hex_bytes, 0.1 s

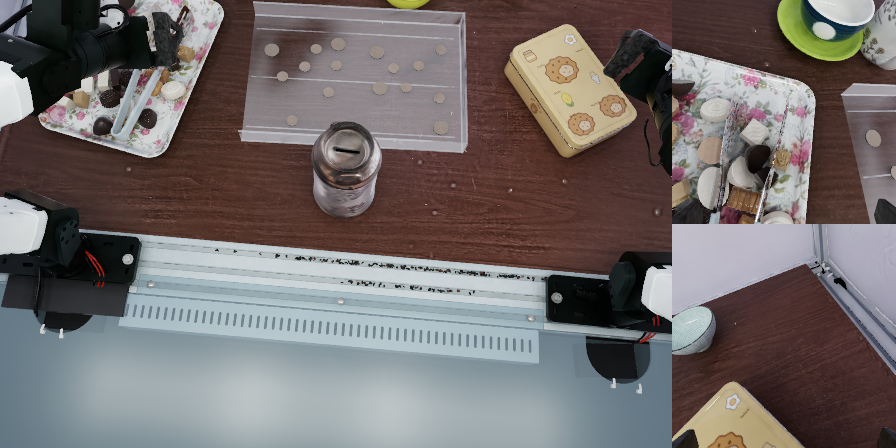R 452 660 454, 20 46 87, 91 24 -34, 95. L -262 693 503, 26 68 69, 96 -23 -13, 95. Camera 817, 1 95 30, 100 -2 0

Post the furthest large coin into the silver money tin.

8008008008008008000008528EA8BD7607B390C000
